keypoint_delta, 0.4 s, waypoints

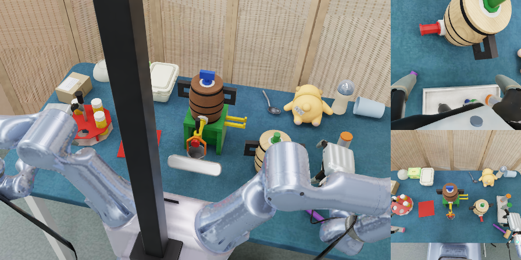R 355 886 711, -25 86 45, 29 -38 88, 99, tips 5 44 132, 6 158 139, -7 87 84, -25 86 81, -44 91 80. L -363 855 834, 35 84 41, 5 -45 89, 98, tips -1 38 136, -2 153 144, 11 83 87, 29 84 82, 48 90 80. Camera 1050, 0 72 69, 100 0 0

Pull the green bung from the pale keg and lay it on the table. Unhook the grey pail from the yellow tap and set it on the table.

R501496539483470523445525431t499520501i499478502 L533509506518516465517484499t500510501i501490502
